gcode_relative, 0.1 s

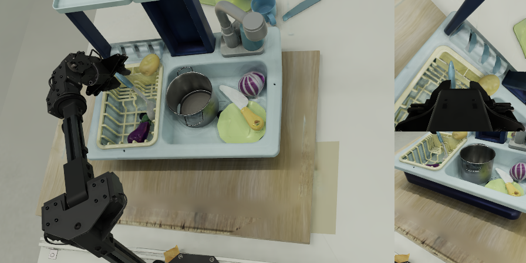R 388 158 139, 46 -5 -89, 59 -73 35, 24. Camera -2 -252 814, 35 30 -88, 11 -95 -28

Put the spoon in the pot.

G91 G1 X0.4 Y-0.4 Z0.3 A0.0 B0.1 C0.0 S25.6
